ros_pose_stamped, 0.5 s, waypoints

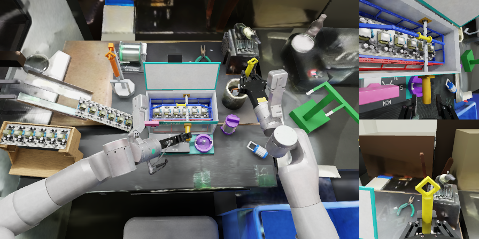R 607 -255 203, 97 18 -14, 18 -98 1, 16. L 422 -44 122, 43 -64 -64, 0 -71 71, 35. Camera 150 -1 865, 41 -4 -91, -3 -100 3
right_pose: {position: {x: 0.6074, y: -0.2554, z: 0.2032}, orientation: {x: -0.752, y: -0.071, z: -0.653, w: 0.057}}
right_gripper: {position: 0.0159}
left_pose: {position: {x: 0.4224, y: -0.0441, z: 0.1224}, orientation: {x: 0.901, y: 0.084, z: 0.206, w: 0.373}}
left_gripper: {position: 0.0350}

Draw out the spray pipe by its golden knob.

right_pose: {position: {x: 0.6074, y: -0.2554, z: 0.2032}, orientation: {x: -0.752, y: -0.070, z: -0.653, w: 0.057}}
right_gripper: {position: 0.0000}
left_pose: {position: {x: 0.4316, y: -0.0562, z: 0.1115}, orientation: {x: 0.901, y: 0.087, z: 0.206, w: 0.373}}
left_gripper: {position: 0.0114}
